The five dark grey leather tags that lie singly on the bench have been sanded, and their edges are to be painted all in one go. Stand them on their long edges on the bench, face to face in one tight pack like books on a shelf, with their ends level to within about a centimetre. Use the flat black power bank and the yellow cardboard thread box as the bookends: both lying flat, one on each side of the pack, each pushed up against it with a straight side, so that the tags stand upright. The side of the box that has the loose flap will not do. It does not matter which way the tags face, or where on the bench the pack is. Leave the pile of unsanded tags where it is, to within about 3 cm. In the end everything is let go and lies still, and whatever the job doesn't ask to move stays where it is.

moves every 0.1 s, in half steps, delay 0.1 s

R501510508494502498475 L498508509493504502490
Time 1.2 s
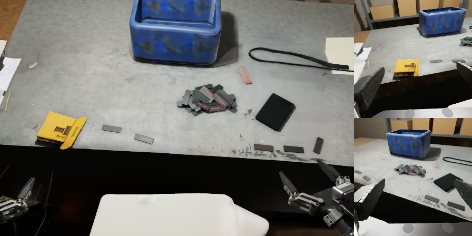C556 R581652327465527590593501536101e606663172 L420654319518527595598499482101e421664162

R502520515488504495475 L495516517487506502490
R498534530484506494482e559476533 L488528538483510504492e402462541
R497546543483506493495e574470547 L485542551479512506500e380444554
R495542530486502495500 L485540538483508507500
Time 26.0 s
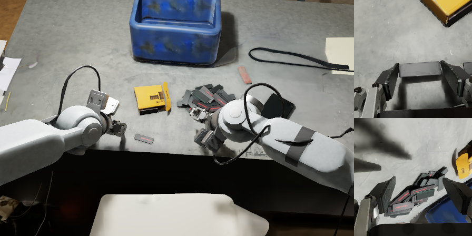C556 R534700383482580557419455538073e615613286 L462701382504583556595514472062e402598279

R554496487493524520500 L527492508494522524490e556452536
R553498491495520514500 L527490508497518519490e556448533
R548496491495520514500e535516464 L522486511497520521490
R551496484493526520500e538520457 L519492512493524526490
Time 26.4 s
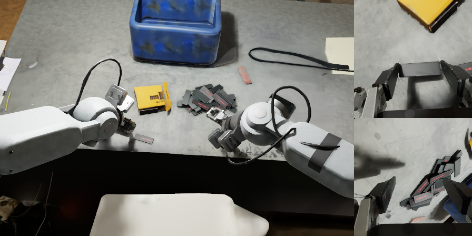C556 R544699381481580556431449550073e623614279 L468699383501585553588525459062e411591285

R549500490495520514500 L523492510495518517490
R543500490495520514500 L522490511497518516490e562450520
R550498486493526520500 L519494509493524523490e579440525
R573498487491534522500 L528486514495532527490
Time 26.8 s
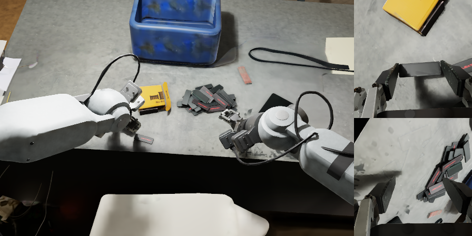C556 R553699378481581556447444563073e629617272 L474698384497587549576533445062e421584289

R570498487491534522500 L521486516495532527490
R562498488493532523500 L519494512493530526490e582462513
R563500489493534520500 L523492513493532523490e586460512
R560502489493534520500 L514490515494534524490
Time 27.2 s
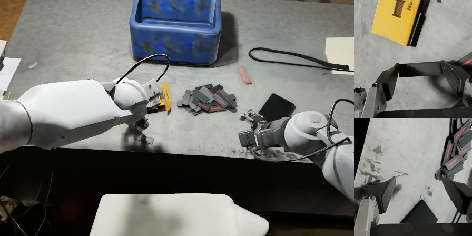C556 R567699375481581555473442577073e636617263 L481697385494589545554541427062e436577293

R555500490493534520500 L509490514494532524490
R557502489493534520500 L515494510493532523490
R553502491493534520500e516512464 L516494512494534522490
R553502491493534520500e515512465 L511494512497534521490
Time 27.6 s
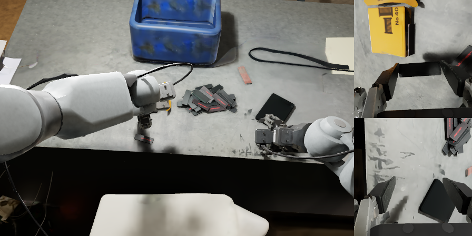C556 R578699373483582555501445583073e640617255 L486696386491590543527543414062e449572294

R550502491493536520500 L509494511496534520490
R552502493494536519500 L512496508496534520490
R548504491495536517500 L510498509497534519490
R545504492495536517500 L517504502495534517490
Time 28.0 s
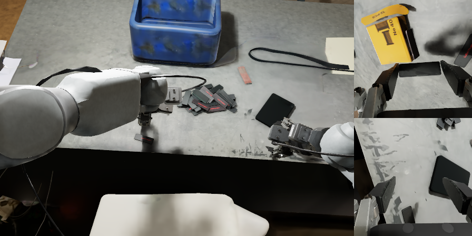C556 R588699371484582555530451582073e642618249 L487695387488590543498543410062e455572294

R541504490494534519500 L517504502495534517490
R539504492494534519500 L517502502497534519490
R541504493495536517500 L516502500497536519490
R537504495495538517500 L516504500495536517490
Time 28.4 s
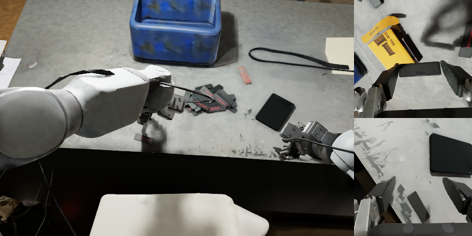C556 R596700369487582555556460573073e644618245 L489695387486589544469538413062e454574295

R532504494495536517500 L513504501498534517490e495514503
R529504494497534516500 L511504499500534518490
R529506494497536516500 L510508495498534517490
R525506493497536516500 L505506497498536520490e495508503
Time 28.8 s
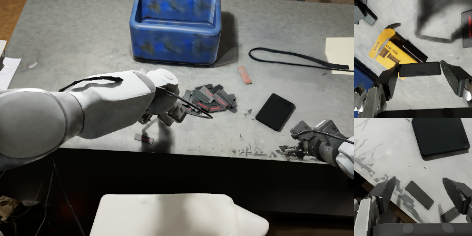C556 R602700368491583556578471556073e645618242 L491695388486587547444532424062e454576295

R522506493497536516500 L501504499500536521490e489510504
R521504494497536516500 L507508495500534518490
R518506495498534514500 L505508494498532517490
R510502498499520510500 L503504497499520513490e485514502
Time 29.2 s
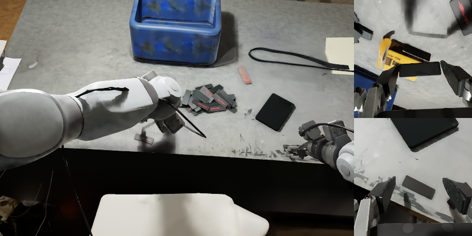C556 R606701368496583556593482533073e645618240 L492696387486585550422522441062e453576295

R507504495499522510500 L500502500501520514490e475520504
R513502498498532514500 L505508497500528516490
R508506497500534516500 L507510493500534518490
R506504500500536516500 L500506497501534523490e487508502
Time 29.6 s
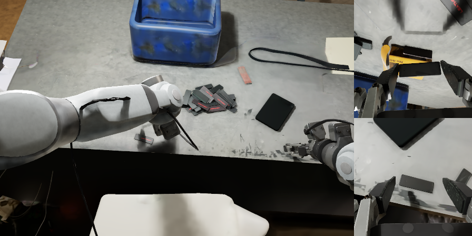C556 R609702367499583556599491514073e645618240 L491696387486583554411513457062e451578296

R499508499499530513500 L500506497501528520490e478520504
R496506502501522511500e498496509 L505512494499522513490
R497506500500512506500e500492506 L505510494499512507490
L500506497e493506502
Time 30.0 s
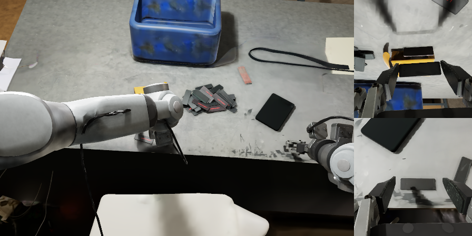C556 R609703367503583556600501495073e645619240 L491697387486581557403502474062e449579296

Le492508501
L503504497
hold
hold
